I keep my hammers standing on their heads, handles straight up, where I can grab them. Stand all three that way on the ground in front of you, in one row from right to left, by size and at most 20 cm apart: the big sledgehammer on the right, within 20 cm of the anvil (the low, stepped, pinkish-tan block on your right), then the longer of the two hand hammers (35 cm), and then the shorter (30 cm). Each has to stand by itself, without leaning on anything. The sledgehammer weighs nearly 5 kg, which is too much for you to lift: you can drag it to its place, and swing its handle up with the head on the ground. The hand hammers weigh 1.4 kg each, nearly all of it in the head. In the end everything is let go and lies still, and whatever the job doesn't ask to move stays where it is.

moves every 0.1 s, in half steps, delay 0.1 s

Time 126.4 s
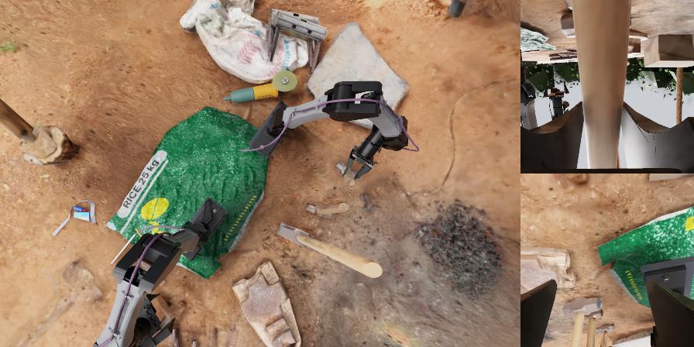C580 R428737184503600501442501581087 L587750293463561430586493449034

L500504523494472519490
L498506524496474518490
L493508520500482517490
L491508522503484518490
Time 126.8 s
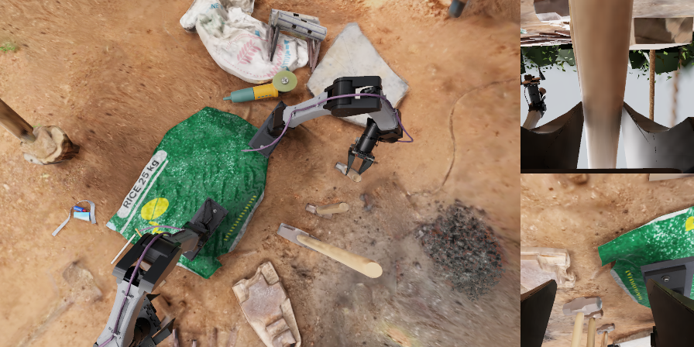C580 R428737184503600501442501581087 L589749295471552420592492462034

L490510523505482516490
L487510522505486516490
L484512522508488517490
L483512520509490516490
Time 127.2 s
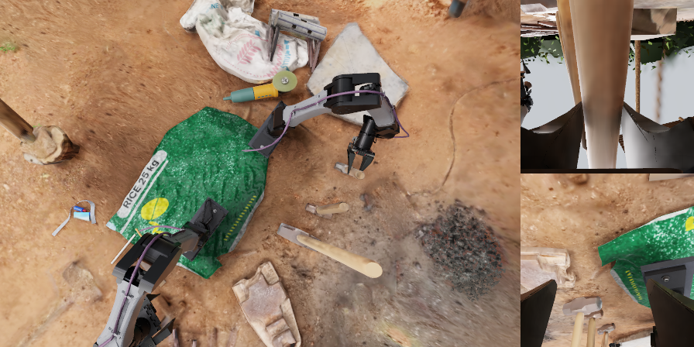C580 R428737184503600501442501581087 L591748296477547415595492469034

L479514518511494514490
L478514517514498515490
L476514515515500514490
L475514514515500514490
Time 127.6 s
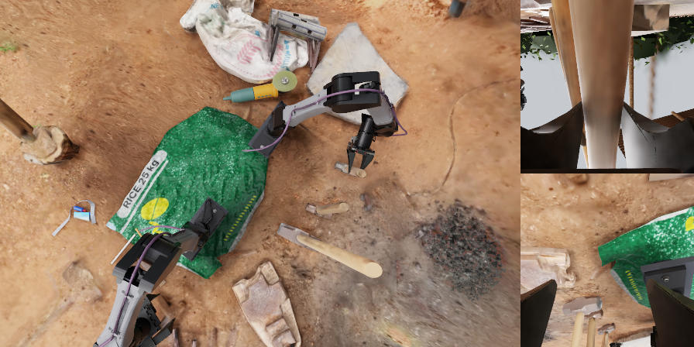C580 R428737184503600501442501581087 L591748296479545414596492472034

L475514514515500514490
L475514514515500514490
L480514513514500512490
L480514513514502512490
L484512512514502512490
